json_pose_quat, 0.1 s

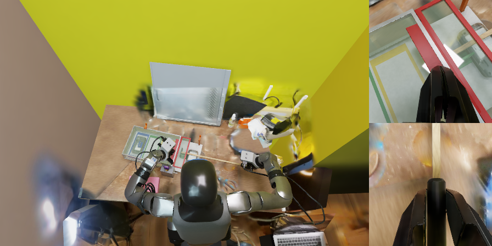R 228 -251 55, 14 47 -87, 96 -29 0, 18. L 314 112 76, 48 -51 -71, -73 -69 0, 0. Camera -143 41 1156, 50 1 -87, -3 -100 -2
{"right": {"position": [0.228, -0.251, 0.055], "rotation": [0.152, -0.777, -0.577, -0.201], "gripper": 0.018}, "left": {"position": [0.314, 0.112, 0.076], "rotation": [0.151, 0.850, -0.364, 0.348], "gripper": 0.000}}

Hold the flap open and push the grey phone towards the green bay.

{"right": {"position": [0.223, -0.261, 0.056], "rotation": [0.151, -0.779, -0.575, -0.199], "gripper": 0.000}, "left": {"position": [0.312, 0.113, 0.074], "rotation": [0.148, 0.856, -0.363, 0.338]}}
